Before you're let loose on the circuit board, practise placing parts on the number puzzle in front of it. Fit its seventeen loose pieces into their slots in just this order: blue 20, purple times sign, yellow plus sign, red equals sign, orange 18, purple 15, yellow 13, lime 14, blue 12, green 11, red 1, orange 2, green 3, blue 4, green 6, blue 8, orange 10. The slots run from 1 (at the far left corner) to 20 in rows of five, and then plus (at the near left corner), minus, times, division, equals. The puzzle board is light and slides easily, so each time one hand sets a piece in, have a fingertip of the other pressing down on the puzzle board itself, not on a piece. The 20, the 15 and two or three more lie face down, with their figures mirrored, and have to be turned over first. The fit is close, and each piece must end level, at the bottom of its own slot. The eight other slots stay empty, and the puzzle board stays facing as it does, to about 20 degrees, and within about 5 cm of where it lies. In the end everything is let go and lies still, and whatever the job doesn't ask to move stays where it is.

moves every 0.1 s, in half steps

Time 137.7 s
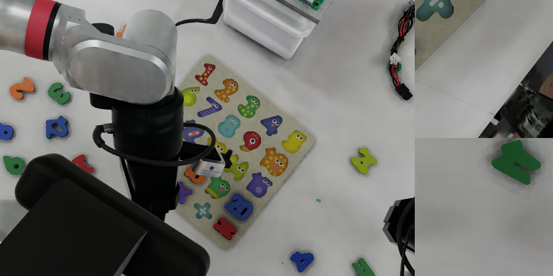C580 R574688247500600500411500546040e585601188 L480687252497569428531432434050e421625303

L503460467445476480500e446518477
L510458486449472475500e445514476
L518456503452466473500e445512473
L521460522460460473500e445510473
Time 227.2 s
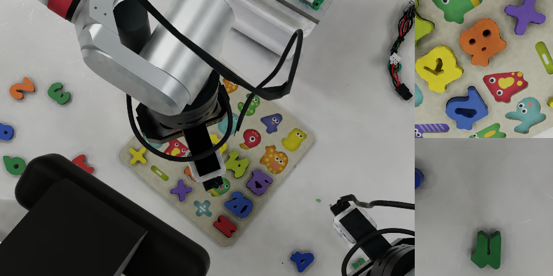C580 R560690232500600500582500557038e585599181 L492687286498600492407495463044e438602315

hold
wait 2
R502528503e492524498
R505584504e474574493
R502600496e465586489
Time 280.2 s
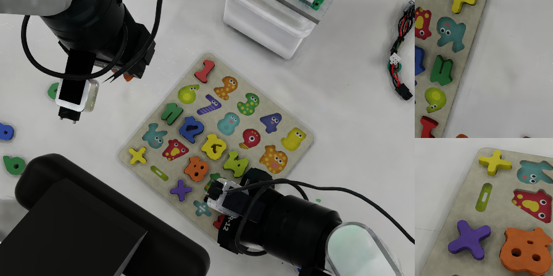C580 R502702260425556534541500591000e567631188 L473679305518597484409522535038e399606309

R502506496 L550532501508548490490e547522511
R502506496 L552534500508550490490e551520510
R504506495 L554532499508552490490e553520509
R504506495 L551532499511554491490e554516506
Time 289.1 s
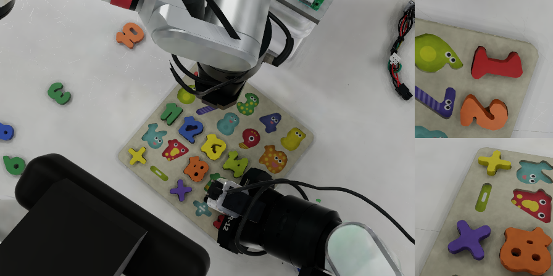C580 R502702261425556534541500591000e567631188 L507692304499600499542501591050e446608310

R504506495 L455514504496476498500e451514509
R504506495 L433520509494464499500e426518511
R504506495 L411524509493456500500e404520508
R504506495 L395522509494448499500e387516505
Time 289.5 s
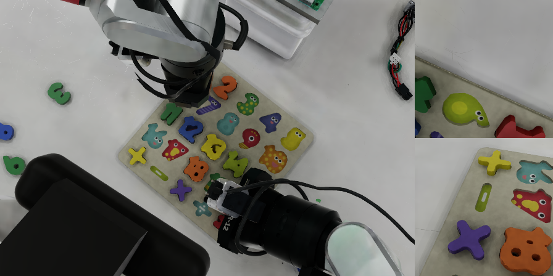C580 R502702261425556534541500591000e567631188 L493696305502600495514505599050e431611312

R504506495 L379516507494444499500e374508499
R504506495 L371508505498442501500e369496490
R504506495 L367500503500442504500e373486483
R504506495 L372492495502448503500e382474477
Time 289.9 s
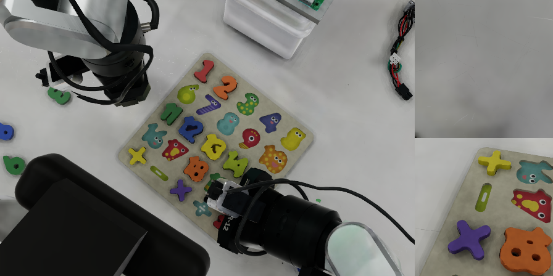C580 R502702261425556534541500591000e567631188 L468697305504600494472507596050e406609310

R504506495 L376484495505452504500e391462474
R504506495 L388480490504456507500e408456473
R504506495 L404476487504464507500e426454476
R504506495 L423476487505472504500e442458480
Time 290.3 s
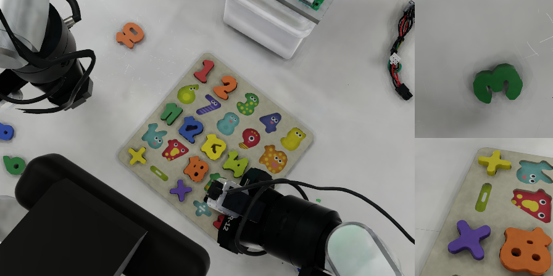C580 R502702261425556534541500591000e567631188 L447692303501600498444503583050e389601305

R504506495 L444482490505480504500e460466485
R504506495 L466490495502490503500e479480492
R504506495 L487496499e492492495
R504506495
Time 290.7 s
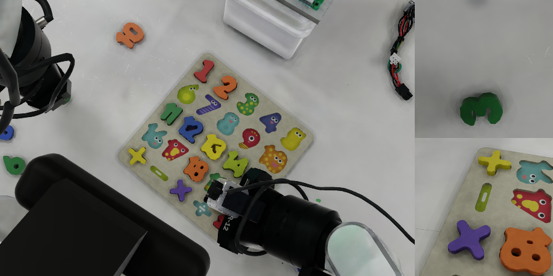C580 R502702261425556534541500591000e567631188 L441690302500600499438501579050e384598303

R504506495
R504506495
R504506495
R504506495
R504506495
R504506495
R504506495
R504506495 L502528503e503526493
R504506495 L504584502e509574473
R504506495 L499600494e511586465
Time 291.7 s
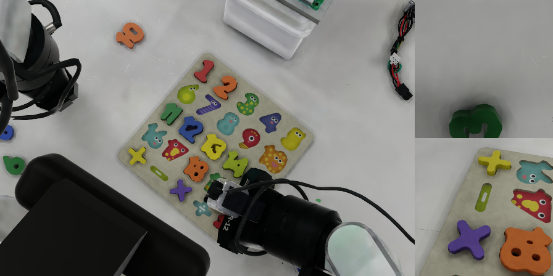C580 R502702261425556534541500591000e567631188 L441700303500600500439500579050e385604301

R504506495 L497558488e505546478
R504506495 L498514497
R504506495
R504506495
R504506495
R504506495
R504506495
R504506495
R504506495
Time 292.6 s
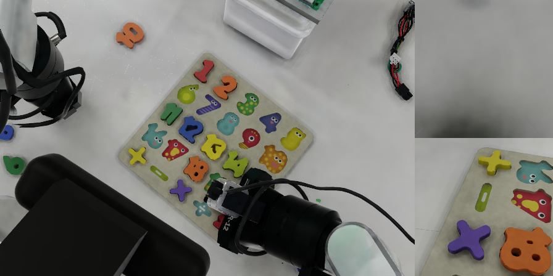C580 R502702261425556534541500591000e567631188 L441704302500600499439501579050e385609299

R504506495 L499502498501500502474
R504506495 L499502498501500502474
R504506495 L500500500500500500485
R504506495 L500500500500500500489
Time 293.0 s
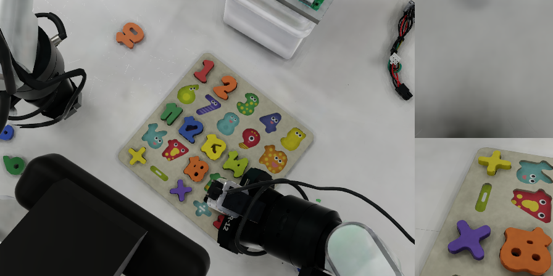C580 R502702261425556534541500591000e567631188 L441705302499600500439500579036e385609299

R504506495 L500500500500500500489
R504506495 L500500500500500500489
R504506495
R504506495
R504506495
R504506495
R504506495 L500488500
R504506495 L500476500
R504506495 L528446499497482499490
R504506495 L554422497493466497490
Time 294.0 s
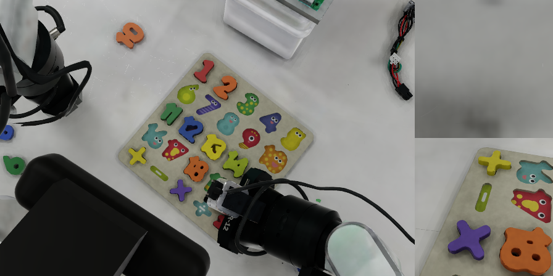C580 R502702261425556534541500591000e567631188 L444697301499600498432501573036e386607300

R504506495 L573410499496464493490
R504506495 L572410498494464494490
R504506495 L572410495494466494490e541474538
R504506495 L572410498494466494490e547466544
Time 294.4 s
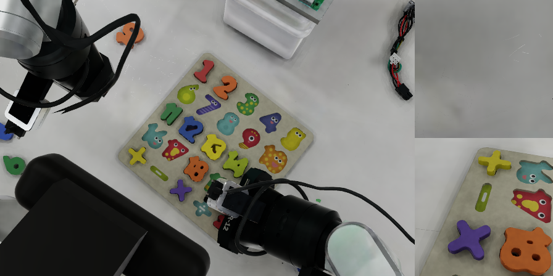C580 R502702261425556534541500591000e567631188 L458679300503600494414506551036e392605306

R504506495 L540446501498482497490
R504506495 L515482502
R504506495
R504506495
R504506495
R504506495
R504506495
R504506495
R504506495 L504502500498496501490e506502501
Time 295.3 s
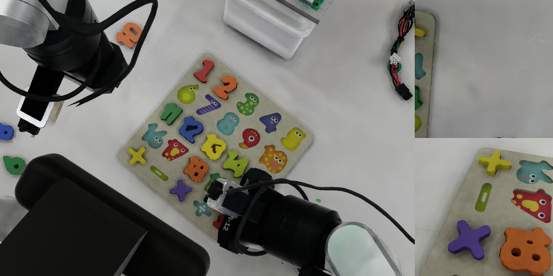C580 R502702261425556534541500591000e567631188 L462675301505600494412507546036e395603308

R504506495 L516510499496488500490e514510503
R504506495 L534520498492478498490e527520505
R504506495 L552530496489468497490e540526508
R504506495 L565536495487460499490e553530509
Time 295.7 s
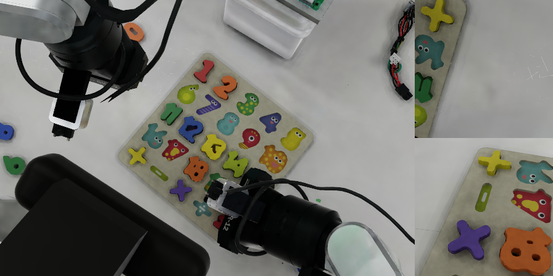C580 R502702261425556534541500591000e567631188 L469679301507599489404510528036e401606310

R504506495 L576540493486454500490e567532510
R504506495 L586544491485450502490e578530508
R504506495 L591546488486448504490e590528507
R504506495 L595544485488448507490e596522503
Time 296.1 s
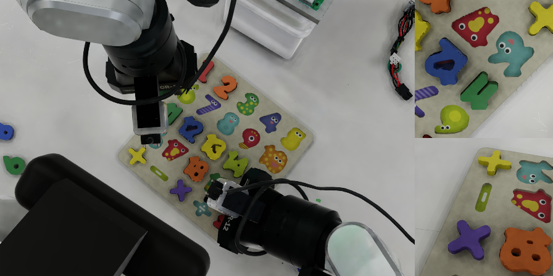C580 R502702261425556534541500591000e567631188 L486689299510598482401508488036e417612311

R504506495 L593542486492450510490e600516498
R504506495 L591538488495452510490e600510494
R504506495 L586536491496454509490e597502489
R504506495 L579530495501456509490e590498486
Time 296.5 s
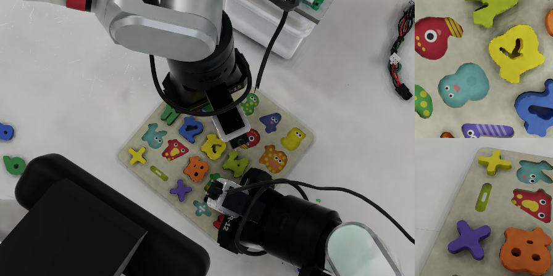C580 R502702261425556534541500591000e567631188 L504697297510598482412500452036e437614310

R504506495 L570522499505460508490e584494483
R504506495 L562516501506468506490e572490483
R504506495 L552512503507474503490e560490483
R504506495 L537506503507480503490e544492487
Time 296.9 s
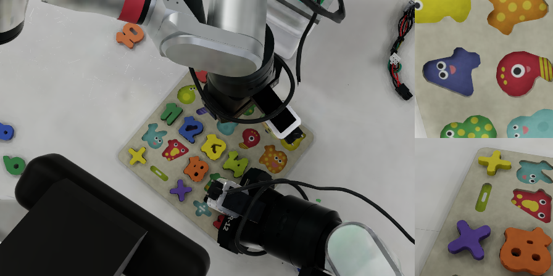C580 R502702261425556534541500591000e567631188 L515700298509599488426499433036e450612307

R504506495 L522504501504490502490e527496490
R504506495 L510502501e511498495
R504506495
R504506495
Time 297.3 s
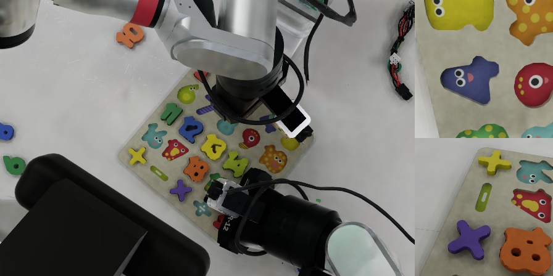C580 R502702261425556534541500591000e567631188 L517700298509599490428499431036e453612305

R504506495
R504506495
R504506495
R504506495
R504506495
R504506495
R504506495 L499502498
R504506495 L499506498
R504506495 L500506500
R504506495 L500508500
R504506495 L499508498
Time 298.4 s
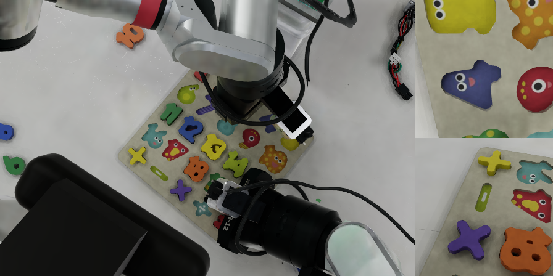C580 R502702261425556534541500591000e567631188 L518701298509599490428499431036e453612305

R504506495 L497508499
R504506495 L498508501
R504506495 L498508501
R504506495 L497506499
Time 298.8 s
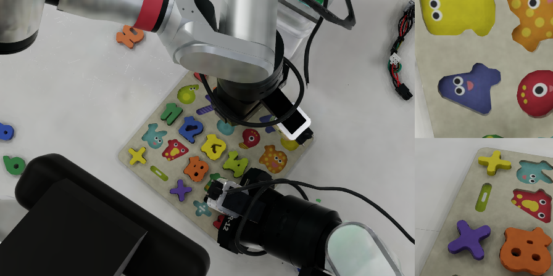C580 R502702261425556534541500591000e567631188 L518702298509599489428499431036e453613304

R504506495 L497506499
R504506495 L498508501
R504506495 L497506502
R504506495 L494504506
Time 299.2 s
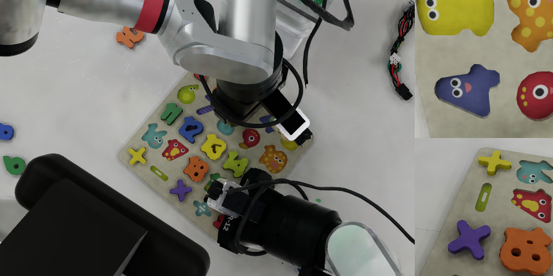C580 R502702261425556534541500591000e567631188 L517703298509599489428499431036e453613304

R504506495 L494502506
R504506495 L494502506
R504506495 L498502504503500501490
R504506495 L498502501505500504490
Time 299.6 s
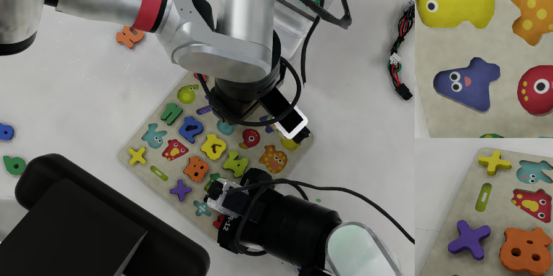C580 R502702261425556534541500591000e567631188 L517703298508599490428499430036e453613304

R504506495 L498500501506500506490
R504506495 L499500503508502505490
R504506495 L499502503508502505490
R504506495 L499502503509500506490
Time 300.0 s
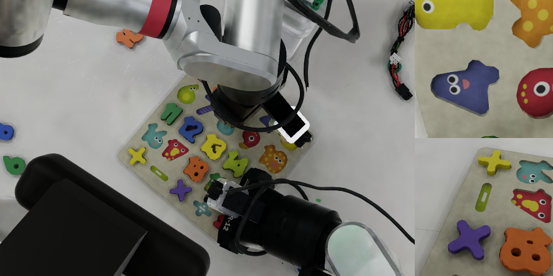C580 R502702261425556534541500591000e567631188 L517703298505600494428499430036e456613303

R504506495 L499502503509500506490
R504506495 L501502502508502505490
R504506495 L501502502508502505490
R504506495 L499502503508502505490
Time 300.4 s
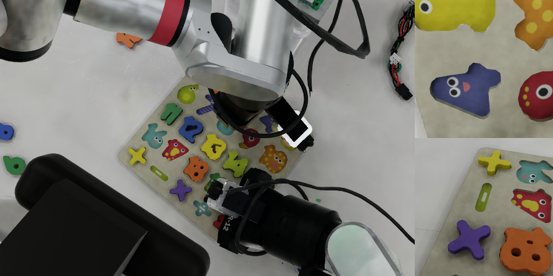C580 R502702261425556534541500591000e567631188 L517704298501600498428500430036e458613302

R504506495 L499502503
R504506495 L501504502
R504506495 L499504503
R504506495 L498504501
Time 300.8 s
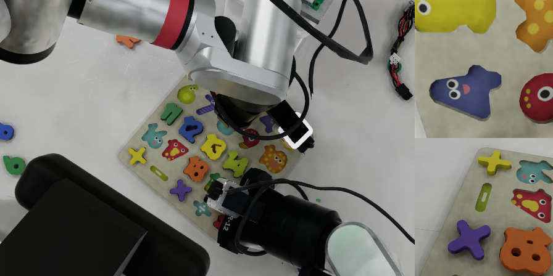C580 R502702261425556534541500591000e567631188 L517704298500600500428500431036e459613301

R504506495
R504506495
R504506495
R504506495
R504506495
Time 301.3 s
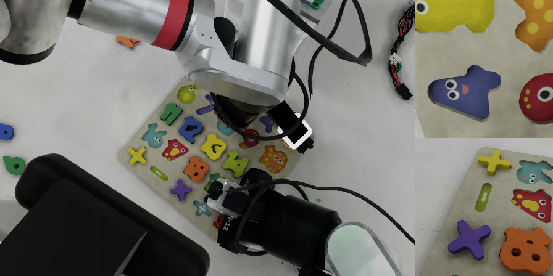C580 R502702261425556534541500591000e567631188 L517704298500600500428500431036e459613301

R504506495
R504506495
R504506495
R504506495 L501500502500500500514
R504506495 L501500502500500500506
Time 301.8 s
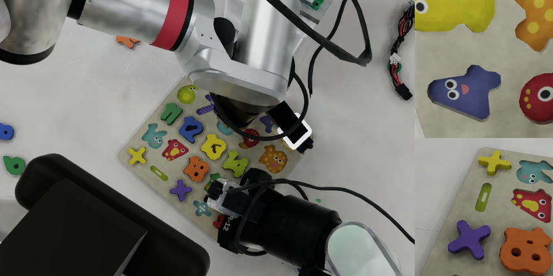C580 R502702261425556534541500591000e567631188 L517704298500600500428500431042e459613301

R504506495
R504506495
R504506495
R504506495
R504506495
R504506495
R504506495
R504506495
R504506495
R502490499 L499488498
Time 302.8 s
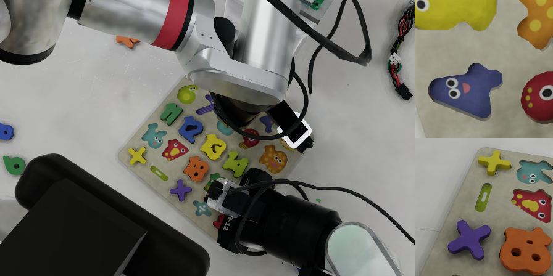C580 R503702260425557534542500591000e568630188 L517704298500600500428500431042e458612302

R500476500 L499476498
R521444484490492499540 L476444489493494500500
R542420469479486497540 L454420475486488500500
R536446482487490494536 L465446486491492501500
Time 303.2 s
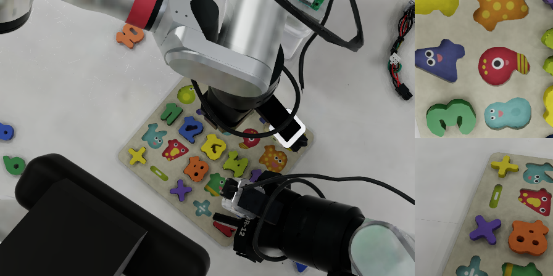C580 R508692257425561525538509592035e575623188 L511693295500600495431496428042e452608308

R508480497499494498516 L489484497
R496498498501498502505
hold
hold
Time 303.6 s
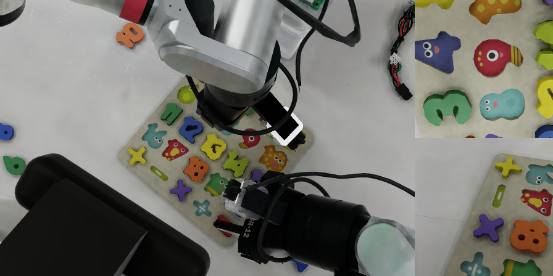C580 R508691256424561524536509593046e576621189 L511692295500600495431496428042e451607309

hold
R497498499498500501500e501500502
R497498495494498499500e502498503
R495500489493496497500e504496507
R492500484491496496500e506492510
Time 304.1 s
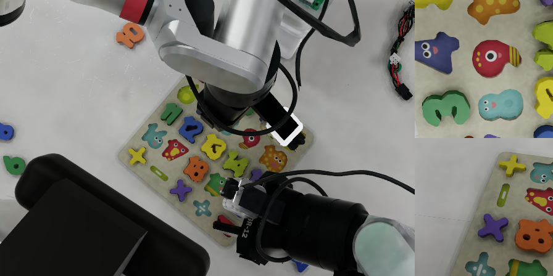C580 R508690255425563521536512593046e576620190 L511692295500600494431496427042e451607309

R493502478487496494500e507490512
R496502474485494491500e509488514
R497504469481494488500e508486516
R502506466479494485500e509484518
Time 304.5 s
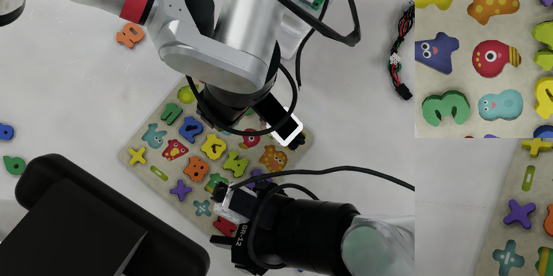C580 R507691249429570510535522591046e578618193 L511692295500600494431496427042e451607309

R507506465478494483500e510482520
R512506466478496481500e510480520
R516506466479500478500e512478519
R522506467480502475500e512476519
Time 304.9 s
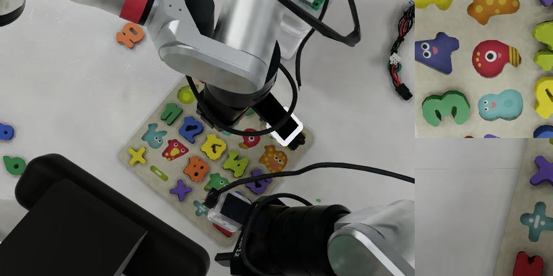C580 R510693242440580497539532587046e580614197 L511692295500600494431496427042e451607309

R527506469483504473500e512474519
R535506473485506472500e512474519
R539504476485508469500e509474518
R542502481489510467500e509474518
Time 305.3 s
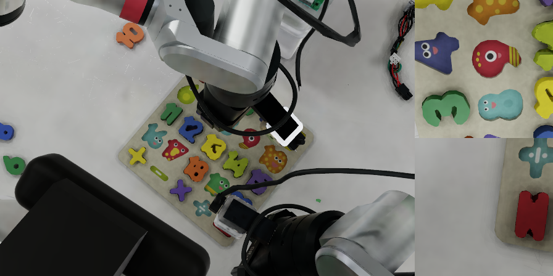C580 R517694237458590491552532579046e582609200 L511692295500600494431496427042e451607309

R543500485493512469500e508474516
R546498490495514470500e510472515
R545494493496516472500e507474515
R543492497499516472500e506476513
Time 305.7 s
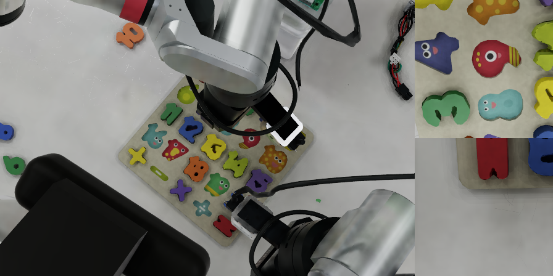C580 R526694236477597491567522571046e584604203 L511692295500600494431496427042e451607309

R542492499502516473500e506476513
R538490504504516476500e505478511
R535490504506514480500e504480507
R531490504505512482500e503482505
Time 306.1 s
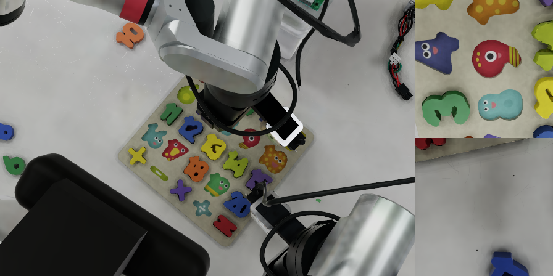C580 R533692236492600496578508563046e585600205 L511692295500600494431496427042e451607309

R527490505505512485500e503484505
R520490506505510490500e503486505
R515492502505506492500e502490503
R510496501501504494500e501494502
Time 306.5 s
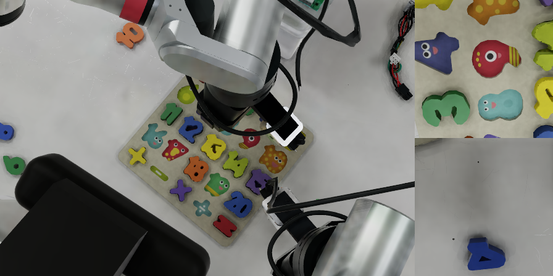C580 R537690237499600500582501557046e585598206 L511692295500600494431496427042e451607309

R504498500e501498502
hold
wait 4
R499518503e497518495
R500558504503500501500e487556482
